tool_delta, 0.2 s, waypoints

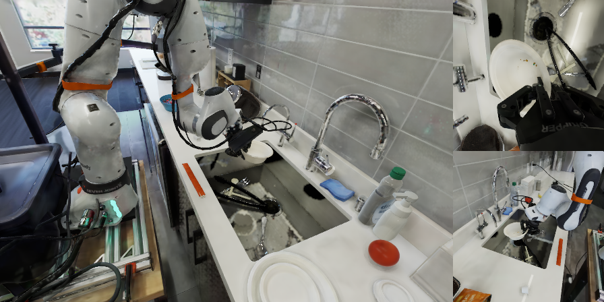R 103 560 783, 38 90 21, -77 44 -46, 12. Camera 787, 3 57 82, 100 -5 0

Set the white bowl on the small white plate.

R531502489501502507499
